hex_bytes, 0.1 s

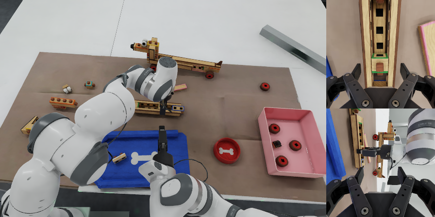R 10 767 341, -3 26 97, 2 -97 26, 74. L 17 934 564, -4 100 1, 7 -1 100, 82. Camera 975, 2 86 51, 100 -2 0

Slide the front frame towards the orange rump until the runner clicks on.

7FE80F86C88E7F580200A8618037788057D47FC103
